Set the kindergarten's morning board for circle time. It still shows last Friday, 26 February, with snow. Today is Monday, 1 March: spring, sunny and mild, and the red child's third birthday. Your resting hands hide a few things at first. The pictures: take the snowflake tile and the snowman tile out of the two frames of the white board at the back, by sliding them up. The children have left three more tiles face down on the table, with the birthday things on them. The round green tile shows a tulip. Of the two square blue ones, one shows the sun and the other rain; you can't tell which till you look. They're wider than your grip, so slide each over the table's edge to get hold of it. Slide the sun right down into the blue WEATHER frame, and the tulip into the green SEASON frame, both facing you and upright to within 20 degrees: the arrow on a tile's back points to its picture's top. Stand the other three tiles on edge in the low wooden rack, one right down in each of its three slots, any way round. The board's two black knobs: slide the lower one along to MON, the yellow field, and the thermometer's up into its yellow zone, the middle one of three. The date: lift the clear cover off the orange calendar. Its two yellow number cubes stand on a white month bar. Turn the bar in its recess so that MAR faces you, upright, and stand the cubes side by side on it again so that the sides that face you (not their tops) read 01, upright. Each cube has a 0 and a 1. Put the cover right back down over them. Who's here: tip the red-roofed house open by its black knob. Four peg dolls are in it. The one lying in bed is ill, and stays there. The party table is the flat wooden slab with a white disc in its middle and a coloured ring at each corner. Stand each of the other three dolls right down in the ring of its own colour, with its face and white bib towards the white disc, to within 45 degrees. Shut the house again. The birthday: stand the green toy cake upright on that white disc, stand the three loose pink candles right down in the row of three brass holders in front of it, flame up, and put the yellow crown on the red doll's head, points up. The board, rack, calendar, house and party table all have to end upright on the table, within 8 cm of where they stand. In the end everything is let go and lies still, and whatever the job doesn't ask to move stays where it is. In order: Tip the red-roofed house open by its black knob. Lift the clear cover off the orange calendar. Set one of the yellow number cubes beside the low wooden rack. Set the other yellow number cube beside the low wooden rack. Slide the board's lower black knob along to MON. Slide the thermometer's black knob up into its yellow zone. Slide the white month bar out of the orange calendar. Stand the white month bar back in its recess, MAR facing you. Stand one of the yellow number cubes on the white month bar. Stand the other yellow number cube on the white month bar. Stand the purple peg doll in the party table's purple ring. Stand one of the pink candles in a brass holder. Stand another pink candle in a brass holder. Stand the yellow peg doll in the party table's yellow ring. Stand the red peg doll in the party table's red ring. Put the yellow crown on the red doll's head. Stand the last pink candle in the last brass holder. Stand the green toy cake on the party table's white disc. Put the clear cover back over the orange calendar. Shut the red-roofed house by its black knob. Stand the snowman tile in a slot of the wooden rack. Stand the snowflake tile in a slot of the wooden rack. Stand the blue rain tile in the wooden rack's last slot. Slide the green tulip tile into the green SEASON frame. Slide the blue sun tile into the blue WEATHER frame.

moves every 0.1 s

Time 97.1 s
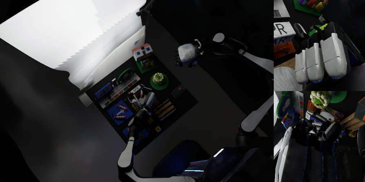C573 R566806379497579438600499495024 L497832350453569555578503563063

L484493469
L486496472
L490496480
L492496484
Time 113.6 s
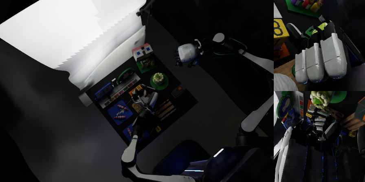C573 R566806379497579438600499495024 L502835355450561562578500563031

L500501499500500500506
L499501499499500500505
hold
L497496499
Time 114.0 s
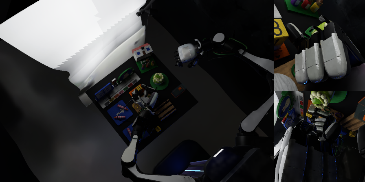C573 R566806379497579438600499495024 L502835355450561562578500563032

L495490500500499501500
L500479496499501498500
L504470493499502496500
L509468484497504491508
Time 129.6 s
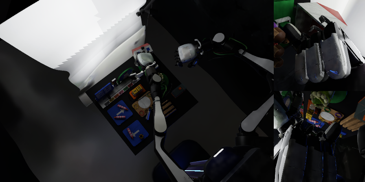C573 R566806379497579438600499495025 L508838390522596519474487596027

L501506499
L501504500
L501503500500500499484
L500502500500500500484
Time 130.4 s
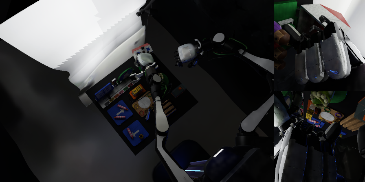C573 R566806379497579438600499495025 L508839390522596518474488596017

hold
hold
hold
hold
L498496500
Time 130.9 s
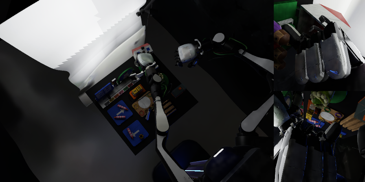C573 R566806379497579438600499495025 L508839390522596518474488596017

L494490500501499500490
L497483498501502499490
L497477496501505499490
L499478490501511498490
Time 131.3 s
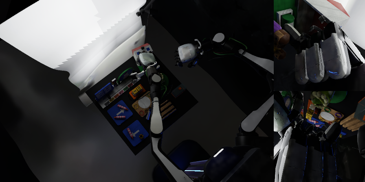C573 R566806379497579438600499495025 L511834389524596516481488597017

L500484483501517498490
L500492475500520498490
L498496469499520499490
L495496467499519501490
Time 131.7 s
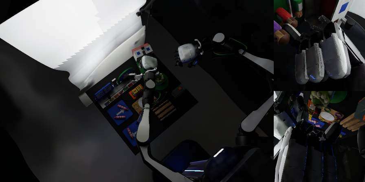C573 R566806379497579438600499495025 L514831381529595508508489599017

L494495467499520501490
L494494466499520501490
L494494465499519501490
L492495466500520503490
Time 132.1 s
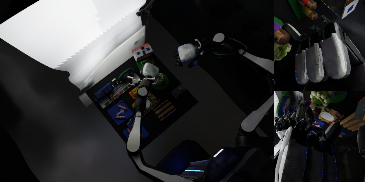C573 R566806379497579438600499495025 L515830368528596499536490593017

L492495466500520503490
L492496467500519502490
L492497468500520502490
L492499470500519502490
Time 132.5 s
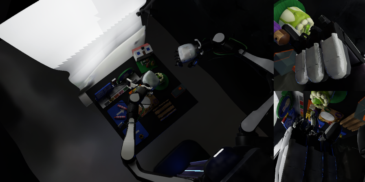C573 R566806379497579438600499495025 L514829356524597492562492578017

L492499472500519502490
L495500474499519502490
L499500476499520501490
L503501480500520500490
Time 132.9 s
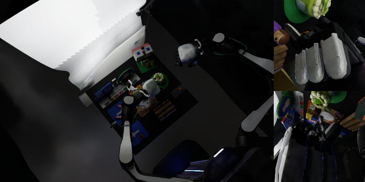C573 R566806379497579438600499495025 L515829346519597485582493558017

L508502483500520499490
L511504484500521499490
L514505484499521498490
L518505487499520497490
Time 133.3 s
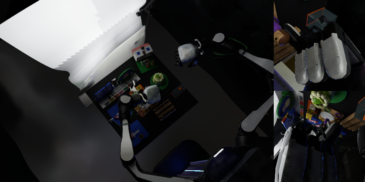C573 R566806379497579438600499495025 L518831339516597481594491533017

L517506491499517498490
L514505494499513498490
L513505498499510498490
L510505500500507499490
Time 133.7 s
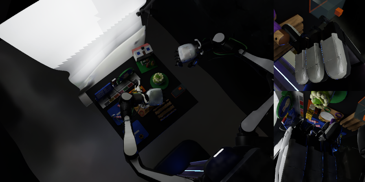C573 R566806379497579438600499495025 L523833337515596477598489516017

L509506501500505499490
L508505500500504499490
L507505500500504500490
L506504500500503500490
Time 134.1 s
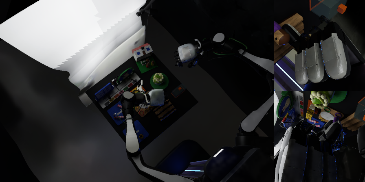C573 R566806379497579438600499495025 L526835337514596476599488511017

L504503501
L502504502
L500503501
hold
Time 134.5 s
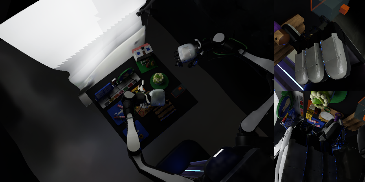C573 R566806379497579438600499495025 L527836337514596476599488510017

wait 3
L500500501
L500502500
L500504500
L500505499500500499490
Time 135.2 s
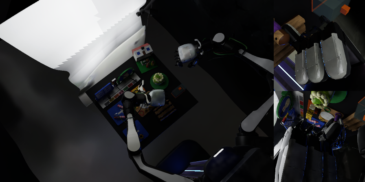C573 R566806379497579438600499495025 L527837337514596476599488510017

L500506499
L500506499
L500504500
L501503500
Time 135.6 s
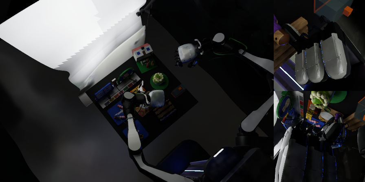C573 R566806379497579438600499495025 L526839337515596476599487510017

L501502500
hold
hold
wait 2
L500501499499501500514
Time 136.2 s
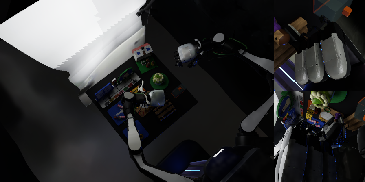C573 R566806379497579438600499495025 L527839337515596476599487510017

L500501499499501500512
L500501500500500501508
L500500500500500500505
hold
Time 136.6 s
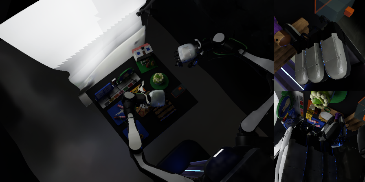C573 R566806379497579438600499495025 L527840337514596476599488509020

hold
L496494501500499501500
L494490501
L496479500501498500500
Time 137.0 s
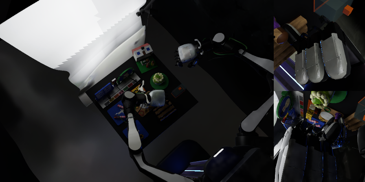C573 R566806379497579438600499495025 L527838337514596475599488510020

L494471499500497500500
L487472496499492498506
L480478494497486496506
L472489489495483496505
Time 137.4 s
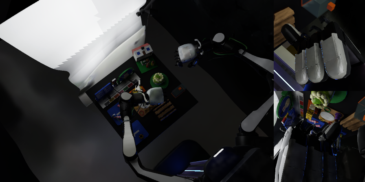C573 R566806379497579438600499495025 L523828336522594474596484523022

L468497486494482496500
L468499485493481496500
L469500486493481496500
L470499487494481496500
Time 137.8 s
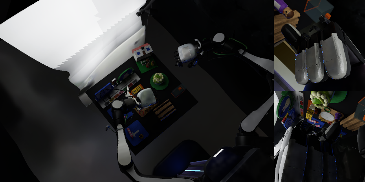C573 R566806379497579438600499495025 L513827331534590472586481547022

L470500487494481496500
L470500486494481496500
L471501486494481496500
L471502486493481496500
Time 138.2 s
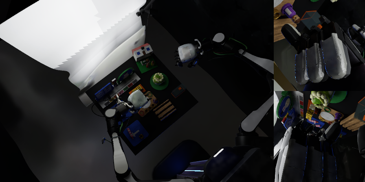C573 R566806379497579438600499495025 L503827327547584475570481569022

L471502486493481496500
L471502487494481496500
L471503486494481496500
L471504486493481496500
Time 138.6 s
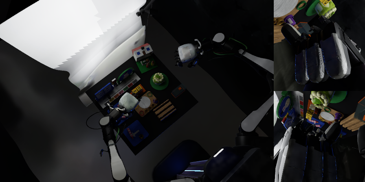C573 R566806379497579438600499495025 L493828323559579481549484586022

L471505486493481496500
L471505487494481496500
L472506486493482495500
L472506486493482495500
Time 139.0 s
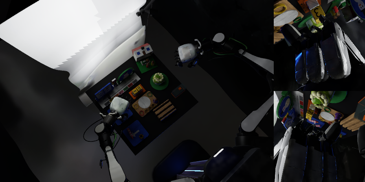C573 R566806379497579438600499495025 L484830319568572490525489596022

L474507488494483497500
L481505491496488498500
L484504492497491499500
L487504494497492498500
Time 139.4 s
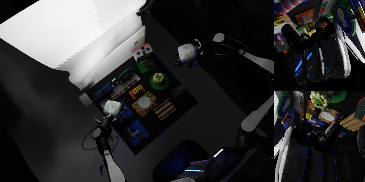C573 R566806379497579438600499495025 L477832316572570498509494599022

L487505494497492498500
L488504495497493499500
L488503495498494500500
L491502496499495500500
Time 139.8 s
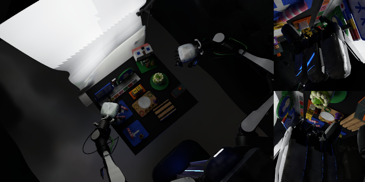C573 R566806379497579438600499495025 L474834314573568502500497600022

L493504497498496499500
L495506498498496498500
L495507499498495499500
L497506499499496499500
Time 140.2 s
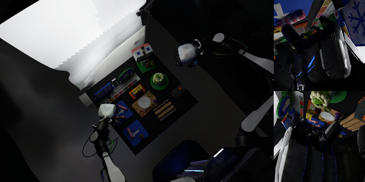C573 R566806379497579438600499495025 L470835313574567505493500600022

L500503500
hold
hold
hold
L501504499500501500500
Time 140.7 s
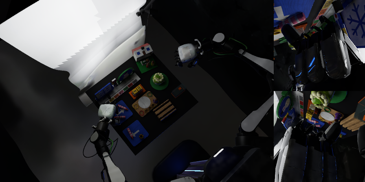C573 R566806379497579438600499495025 L471836313574567506493500600022

L502507498500502500500
L502510498
L501509499
L501509500
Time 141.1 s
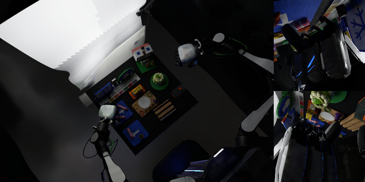C573 R566806379497579438600499495025 L471839312574567505494500600022

L501509500
L501507500
L501506500
L500505500
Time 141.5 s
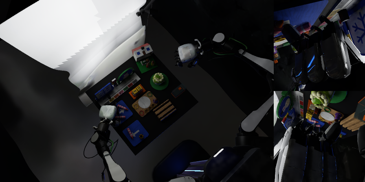C573 R566806379497579438600499495025 L471841312575566505494500600022

L500503500500501500477
L501503500500501500477
L501502500500500500487
L501502500500500500492
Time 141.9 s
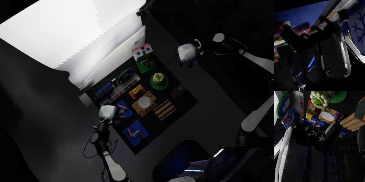C573 R566806379497579438600499495025 L471841313575566505494499600012

L501502500499500501492
L501502500499500501492
L500501499
hold
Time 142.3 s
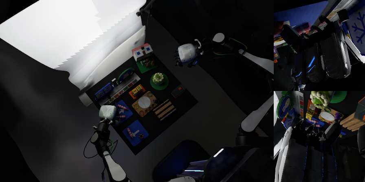C573 R566806379497579438600499495025 L471841313575566505494499600012

hold
hold
L498496499
L497492498
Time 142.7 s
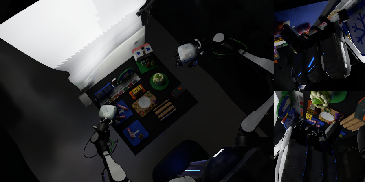C573 R566806379497579438600499495025 L471841313574567504494500600012

L501485501502502502492
L505479504504504503492
L512477509507509506492
L518479512510513508492
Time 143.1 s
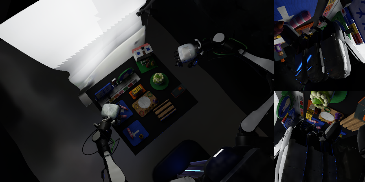C573 R566806379497579438600499495025 L474837314568573500504496600012

L524482513510514508492
L526483513510514508492
L525484512510514508492
L524484510510514508492
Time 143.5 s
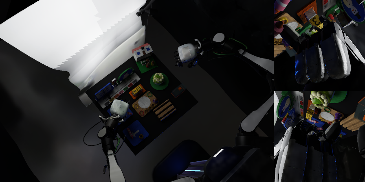C573 R566806379497579438600499495025 L483833318556583497526486595011

L524486509510514509492
L524486508510514509492
L524487507510514509492
L524488507510514509492
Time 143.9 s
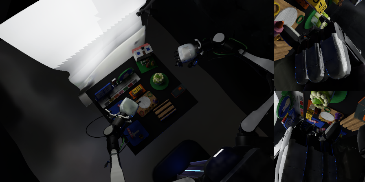C573 R566806379497579438600499495025 L491829321540592499547480586011

L523489506510513508492
L523490505510513508493
L526492504510513508493
L528494504510514508493
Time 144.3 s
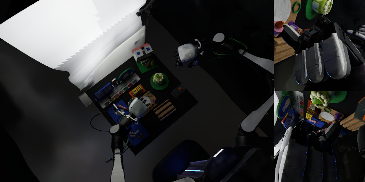C573 R566806379497579438600499495025 L499827323526596507566477572011

L527495503510514508493
L524495503510513509493
L523495502510513508493
L524496501511513508493
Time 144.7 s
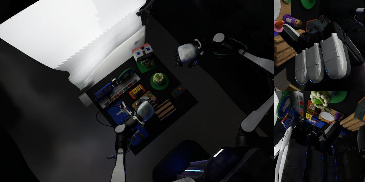C573 R566806379497579438600499495025 L506826325512598518581480555011

L522497501511513508493
L522498501510513508493
L520498502511512508493
L519499502511512508493
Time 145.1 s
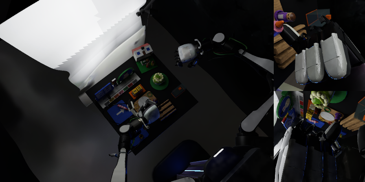C573 R566806379497579438600499495025 L513825326501594533592486537011

L517501502511512508493
L514502503512511508493
L513503504511511508493
L513504504511511508493
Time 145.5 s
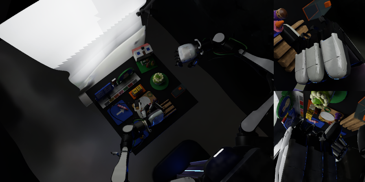C573 R566806379497579438600499495025 L518826327494586550598495519011

L511503506512510508493
L510503505510509506493
L508503504507506504493
L505503504505504503493
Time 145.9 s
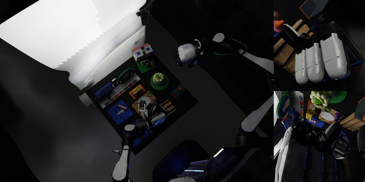C573 R566806379497579438600499495025 L521828328492578562600504508011

L504504504504504502493
L503505504504504502493
L502505503502502500493
L501505502
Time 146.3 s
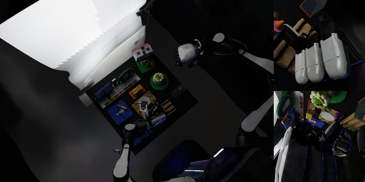C573 R566806379497579438600499495025 L522830329492574566600508504011

L500502501
hold
L500498501
L500498501
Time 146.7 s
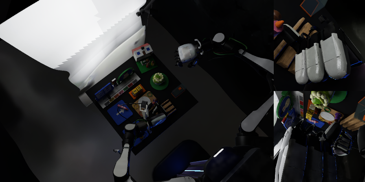C573 R566806379497579438600499495025 L523831329492575566600507504011

L499498501
L499498501
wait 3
L500501500
L500502500
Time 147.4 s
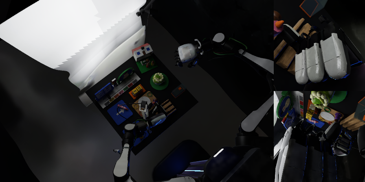C573 R566806379497579438600499495025 L522830330493575566600506504011

L500504500
L501505500
L501506500
L501506500
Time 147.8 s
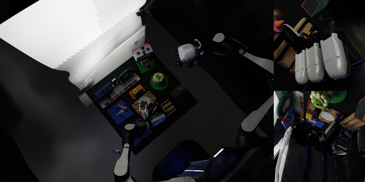C573 R566806379497579438600499495025 L522832330493575566600506504011

L501507500
L501509499
L501508499
L500500500500500500493
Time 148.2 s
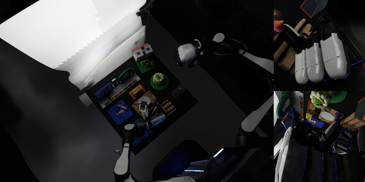C573 R566806379497579438600499495025 L522832330494573568600505504011

hold
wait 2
L498499500
L496496500
L497495500
